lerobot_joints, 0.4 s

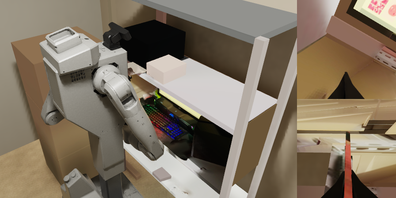R joints -19 -22 91 87 64 -15 -24, 267 250 7, 41 91 0, 0 1 100, 8. L joints -39 5 6 -139 -54 6 0, 401 280 317, 99 9 12, 15 -47 -87, 0. Camera -569 -1244 1307, 49 67 -56, 81 -59 0
{"right_j1.pos": -18.6, "right_j2.pos": -22.1, "right_j3.pos": 90.6, "right_j4.pos": 87.2, "right_j5.pos": 63.5, "right_j6.pos": -15.3, "right_j7.pos": -24.2, "right_grip.pos": 9, "left_j1.pos": -39.1, "left_j2.pos": 4.9, "left_j3.pos": 6.4, "left_j4.pos": -139.0, "left_j5.pos": -54.2, "left_j6.pos": 5.9, "left_j7.pos": 0.2, "left_grip.pos": 0}

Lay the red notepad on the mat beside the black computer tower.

{"right_j1.pos": -18.9, "right_j2.pos": -22.9, "right_j3.pos": 90.5, "right_j4.pos": 89.4, "right_j5.pos": 63.6, "right_j6.pos": -15.6, "right_j7.pos": -22.8, "right_grip.pos": 0, "left_j1.pos": -39.1, "left_j2.pos": 4.9, "left_j3.pos": 6.4, "left_j4.pos": -139.0, "left_j5.pos": -54.2, "left_j6.pos": 5.9, "left_j7.pos": 0.2, "left_grip.pos": 0}
